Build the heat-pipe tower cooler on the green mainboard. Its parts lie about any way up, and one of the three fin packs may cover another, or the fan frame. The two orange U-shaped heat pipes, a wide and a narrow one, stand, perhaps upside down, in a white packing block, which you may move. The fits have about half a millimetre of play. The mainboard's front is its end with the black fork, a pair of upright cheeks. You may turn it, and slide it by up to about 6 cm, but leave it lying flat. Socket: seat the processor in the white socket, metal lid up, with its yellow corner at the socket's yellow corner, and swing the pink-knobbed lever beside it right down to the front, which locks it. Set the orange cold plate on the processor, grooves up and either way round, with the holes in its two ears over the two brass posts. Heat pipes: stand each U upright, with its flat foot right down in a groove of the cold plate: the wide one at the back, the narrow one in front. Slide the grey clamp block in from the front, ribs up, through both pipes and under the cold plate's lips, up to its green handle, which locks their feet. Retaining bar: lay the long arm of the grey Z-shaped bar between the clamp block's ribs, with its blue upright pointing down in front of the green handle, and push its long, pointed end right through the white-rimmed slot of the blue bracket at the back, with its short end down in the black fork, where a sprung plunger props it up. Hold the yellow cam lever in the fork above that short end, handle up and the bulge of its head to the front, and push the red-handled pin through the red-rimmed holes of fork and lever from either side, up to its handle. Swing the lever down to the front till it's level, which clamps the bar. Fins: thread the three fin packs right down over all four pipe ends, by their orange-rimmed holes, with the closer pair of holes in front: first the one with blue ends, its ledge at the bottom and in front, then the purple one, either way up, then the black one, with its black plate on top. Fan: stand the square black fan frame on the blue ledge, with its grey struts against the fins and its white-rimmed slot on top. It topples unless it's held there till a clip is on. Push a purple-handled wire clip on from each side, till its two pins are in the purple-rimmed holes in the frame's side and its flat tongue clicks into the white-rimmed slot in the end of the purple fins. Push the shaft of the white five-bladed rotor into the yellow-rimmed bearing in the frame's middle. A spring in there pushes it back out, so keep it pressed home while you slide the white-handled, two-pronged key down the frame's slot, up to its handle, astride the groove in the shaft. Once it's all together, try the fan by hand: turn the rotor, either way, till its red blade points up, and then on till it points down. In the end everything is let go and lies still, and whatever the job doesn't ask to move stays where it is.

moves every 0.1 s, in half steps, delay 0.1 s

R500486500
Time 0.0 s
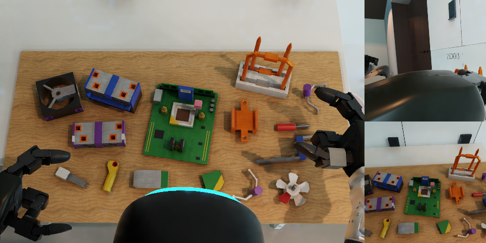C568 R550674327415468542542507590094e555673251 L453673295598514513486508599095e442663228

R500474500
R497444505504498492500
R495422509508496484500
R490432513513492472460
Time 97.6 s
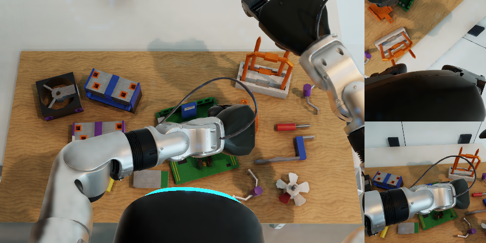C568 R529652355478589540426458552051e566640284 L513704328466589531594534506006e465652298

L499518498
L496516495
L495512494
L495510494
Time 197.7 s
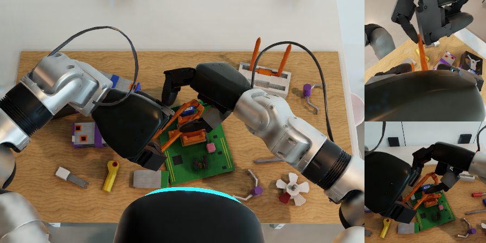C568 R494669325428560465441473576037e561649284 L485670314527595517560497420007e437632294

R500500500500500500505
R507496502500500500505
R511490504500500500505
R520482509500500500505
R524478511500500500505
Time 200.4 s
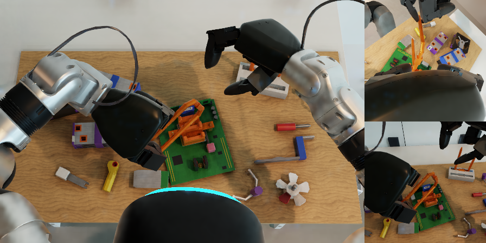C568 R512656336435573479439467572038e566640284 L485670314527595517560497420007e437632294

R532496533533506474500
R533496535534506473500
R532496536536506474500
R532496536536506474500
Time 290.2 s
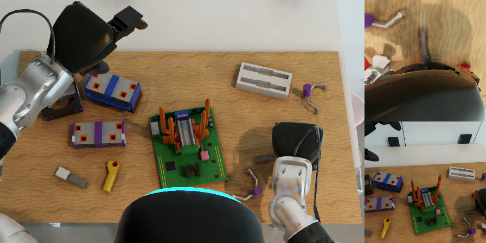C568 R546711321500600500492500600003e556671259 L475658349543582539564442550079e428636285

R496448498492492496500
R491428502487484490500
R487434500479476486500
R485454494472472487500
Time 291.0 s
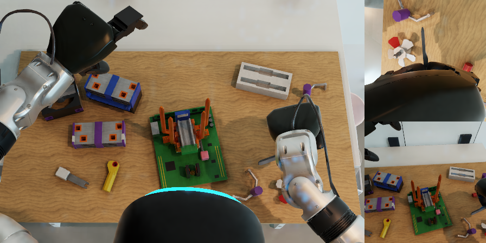C568 R545697319516595473472531591003e563663268 L475658349543582539564442550079e428636285

R490482490464472487500
R493482491464472487500
R491482492464474490500
R491482492464474490500
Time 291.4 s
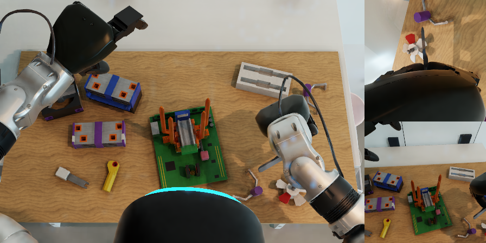C568 R544694317527587458462550578003e563659274 L475658349543582539564442550079e428636285

R491480492464476493500
R488480492462476494500
R485480491461478496500
R485478491459478497500
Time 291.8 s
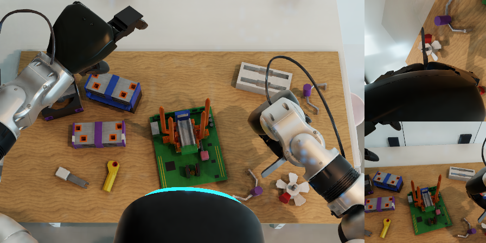C568 R543690315539574445456568559003e561655280 L475658349543582539564442550079e428636285

R485478491459480500500
R485476491459482500500
R484476492458486502500e476464537
R481474492457488504500e473462537
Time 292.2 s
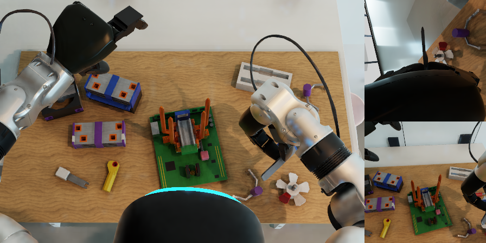C568 R541686313548557433452580534003e557651286 L475658349543582539564442550079e428636285

R480474491454494506500
R480476488452498507500
R478472489456508509500
R478470492458514511500
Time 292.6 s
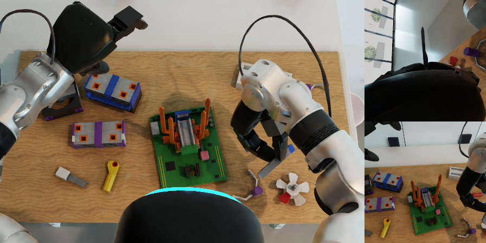C568 R537682311549538421449586510003e552646291 L475658349543582539564442550079e428636285

R477470493463522512500e465468523
R477470493466528512500
R477474493470534511500
R475478494473538511500
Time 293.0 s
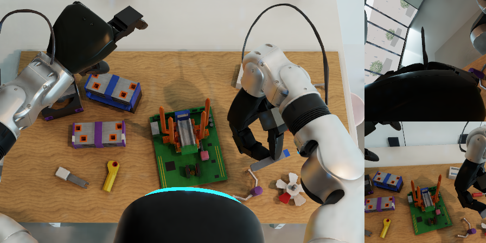C568 R534677309536521409445583497003e546642295 L475658349543582539564442550079e428636285

R475478497478540510500
R476480499480542511500
R477480500483544508500
R478482502488546507500
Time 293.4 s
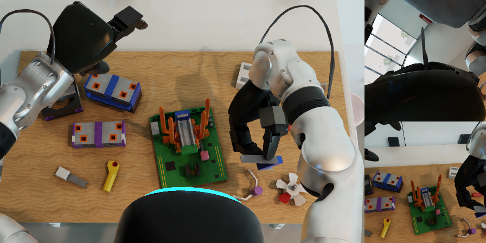C568 R530674308511507401439580499003e544639296 L475658349543582539564442550079e428636285

R480482503489546506500
R478482505492546506500
R477484503491546507500
R477484503491546507500
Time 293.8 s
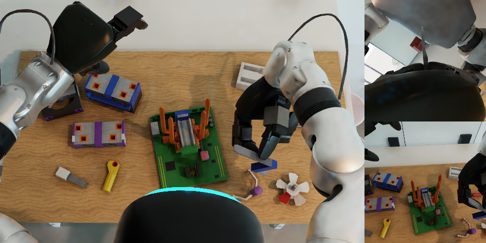C568 R527672308483499401439579510003e548638295 L475658349543582539564442550079e428636285

R475484504491546507500
R477484506491546507500
R478486505492546509500
R478486505492546509500
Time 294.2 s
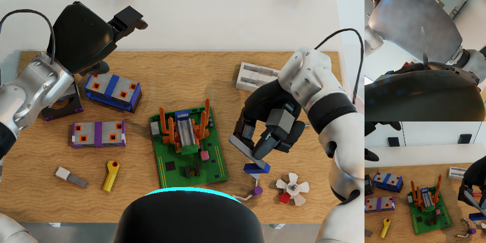C568 R525671308457492410441578521003e554637293 L475658349543582539564442550079e428636285

R477486506492544509500e528482488
R478484507492544509500e527482486
R479486506490546510500
R479486506490546510500
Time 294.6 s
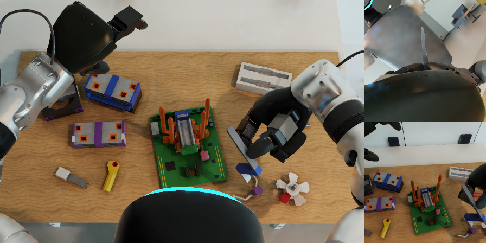C568 R522670308435484426445578532003e560636289 L475658349543582539564442550079e428636285

R478484507492544512500
R478484507492544512500
R481484508490544513500
R479482509490542516500
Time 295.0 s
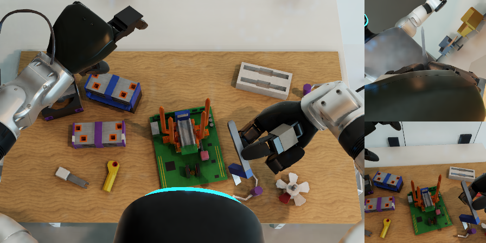C568 R520669308418476447451578540003e565637285 L475658349543582539564442550079e428636285

R480482511491542517500
R480480511491542517500
R482480512489542519500
R480478511491542520500
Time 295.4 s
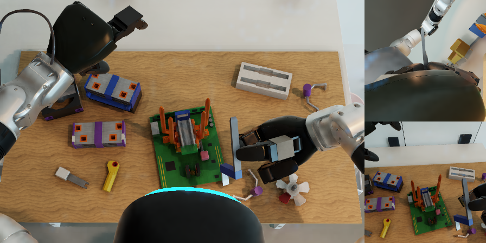C568 R518669308410466471456578545003e570640279 L475658349543582539564442550079e428636285

R483478511490542523500
R483476511490542523500
R483476514492540525500
R481476515493540526500e506540459
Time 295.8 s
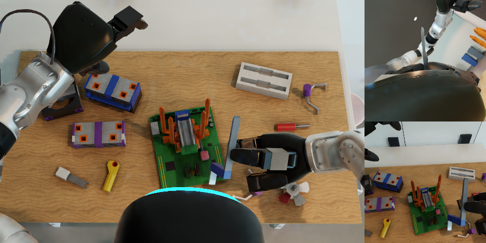C568 R515668308411455497459577549003e573645272 L475658349543582539564442550079e428636285

R484478515494540528500e501550456
R487476516495538529500
R487472518498536530500
R485476517498536532500
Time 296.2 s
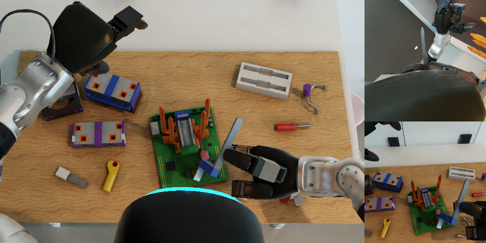C568 R512668308421442520459574552003e572654263 L475658349543582539564442550079e428636285

R491476517499536534500
R494478518499536531500
R493482513498534532500
R492484512497532535500
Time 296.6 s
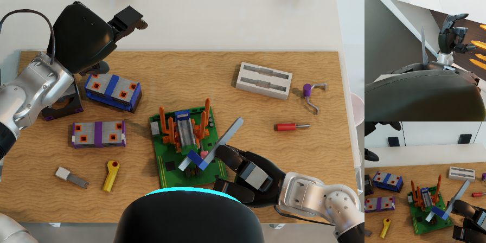C568 R510667310440429537456568559003e565665255 L475658349543582539564442550079e428636285

R490488510497530535500e441550458
R489490509497530535500e429550457
R491492507498530532500
R492494506497530531500
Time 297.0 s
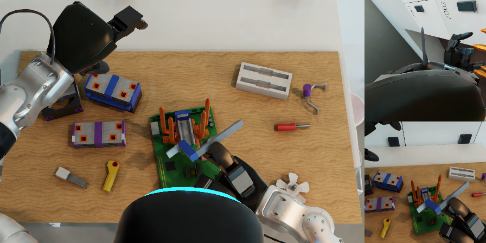C568 R508666311462420547454560565003e557672249 L475658349543582539564442550079e428636285

R491492502500522526500
R490494500499514518500
R490496497500504510500e468510489
R493496498499500506500e475508492
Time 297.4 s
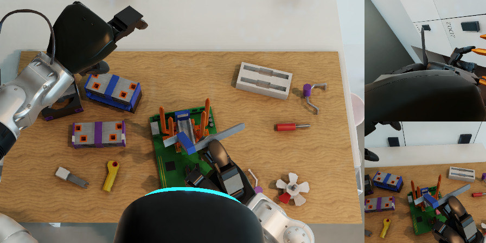C568 R508665312479417551455555571003e550675245 L475658349543582539564442550079e428636285

R496498498
R495500497
R495500497
R495498497
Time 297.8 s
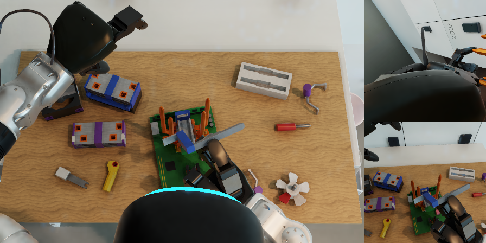C568 R508665312480417551455554571003e548675244 L475658349543582539564442550079e428636285

R496498498
hold
hold
hold
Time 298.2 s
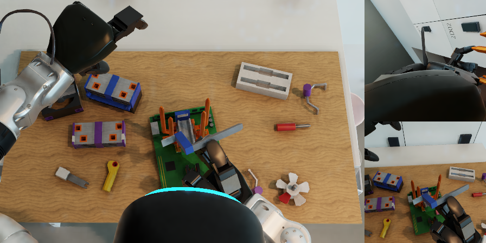C568 R507665312480417551454554570003e547676244 L475658349543582539564442550079e428636285

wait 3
L516496485505514506460
L533490471510528510460
L544488459514538514468
L543490458514540517482
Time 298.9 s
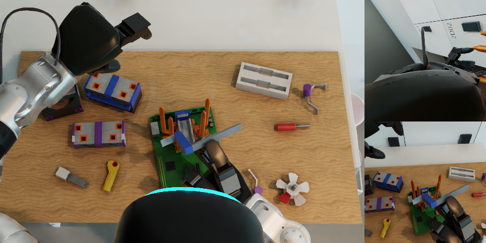C568 R507665312480417551454554570003e547676244 L479656345545581537573443538048e429635285

L540492458514540517492
L540492458514540517500
L539494456514540517500
L541496455515540519500
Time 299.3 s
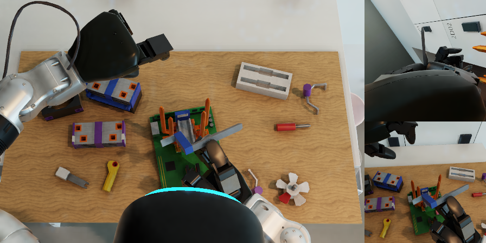C568 R507665312480417551454554570003e547676244 L486653338544583534585449514040e430633287

L538498454515540519500
L535498454515538519500
L532500454515538522500
L529502453515536522500
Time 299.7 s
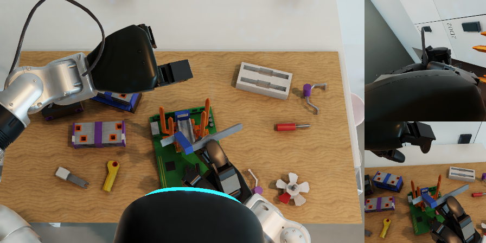C568 R507665312480417551454554570003e547676244 L493652331542584533591459488040e431631288

L527504453516536523500
L522506454516534523500
L521506455517534525500
L519506457517534525500
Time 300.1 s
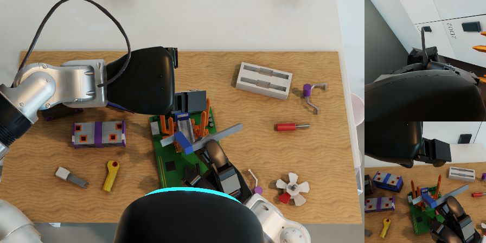C568 R507665312480417551454554570003e547676244 L497652323538586535590475465040e433628290

L518508458518532526500
L515510458518532526500
L512510460518530526500
L510512461520530528500
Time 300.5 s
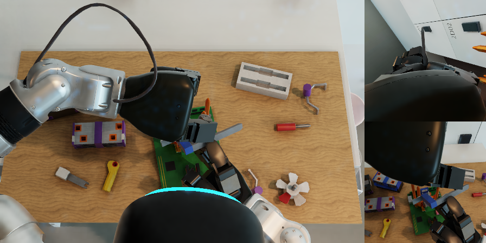C568 R507665312480417551454554570003e547676244 L500652316532586539584494446040e435626292

L507512464521528527500
L506514462520528528500
L503512465520528528500
L501512466521526529500
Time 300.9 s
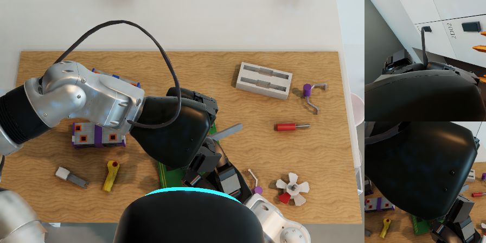C568 R507665312480417551454554570003e547676244 L501653310526585546571516432040e437623294

L499514470522524528500e521494514
L499514470521524529500e522494515
L499510473524524530500
L496506475524524530500
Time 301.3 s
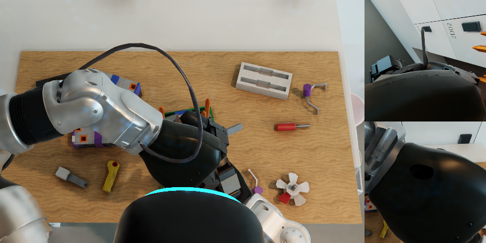C568 R507665312480417551454554570003e547676244 L502654305520581555558535426040e441621296

L494510474524522530500
L491514476522520531500
L493514478522520531500
L489516480522520531500
